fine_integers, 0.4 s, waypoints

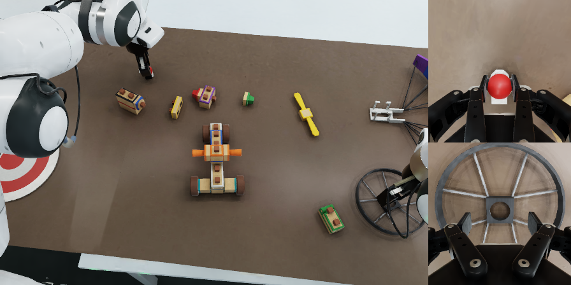R 337 -410 44, 0 0 -100, 48 -87 0, 76. L 705 303 21, 1 -4 -100, -96 -29 0, 38. Camera -7 8 859, 49 6 -87, 10 -99 -1
33746,-40970,4368,30381,7854,22,7619,70540,30291,2138,25044,-18562,490,3828

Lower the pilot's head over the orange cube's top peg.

33754,-40945,4361,30396,7851,35,7676,65421,26047,9643,21753,-22473,483,0
